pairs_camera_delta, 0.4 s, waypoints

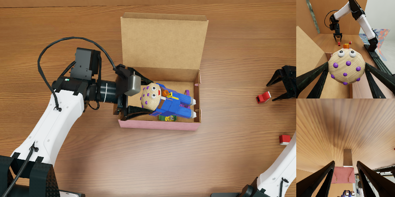R 421 -22 917, -49 40 78, 21 92 -34, 50. L 2 -4 726, 96 12 26, -1 92 -39, 77. Camera 902, 0 -35 -94

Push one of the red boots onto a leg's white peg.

R: position x=-9 y=+17 z=+16 rotation rx=-0.1 ry=-0.2 rz=+0.0 grip=+1 | L: position x=+0 y=+0 z=+0 grip=-41
